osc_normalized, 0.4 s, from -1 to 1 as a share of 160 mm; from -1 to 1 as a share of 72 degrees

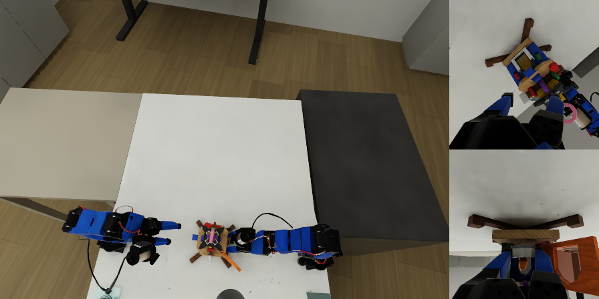R 1 -39 45, 2 81 -59, -100 3 1, 28. L -6 122 144, -4 -73 -68, 71 -51 49, 45. Camera -90 -19 824, 47 2 -88, 8 -100 2

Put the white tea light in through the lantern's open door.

[0.000, 0.010, -0.027, 0.001, -0.002, 0.001, 1.00, 0.000, 0.000, 0.000, 0.000, 0.000, 0.000, 0.19]
